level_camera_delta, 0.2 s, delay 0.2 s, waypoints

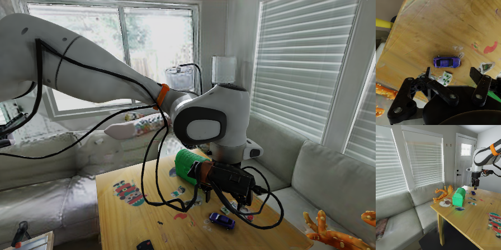R 93 419 411, -1 100 0, -88 -1 48, 88. Camera 480, -1 37 93, 100 2 0

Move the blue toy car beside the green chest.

R502534500500500498501
